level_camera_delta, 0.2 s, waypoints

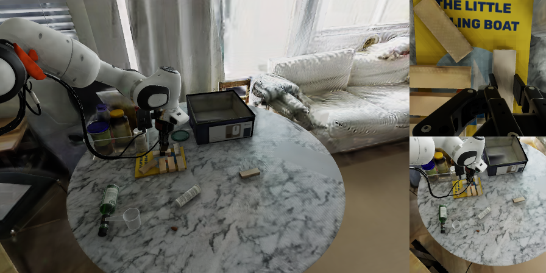R -190 576 727, -21 98 -4, -24 -1 97, 25. Camera 602, -1 57 82, 100 2 0

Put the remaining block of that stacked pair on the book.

R500502505499502499476
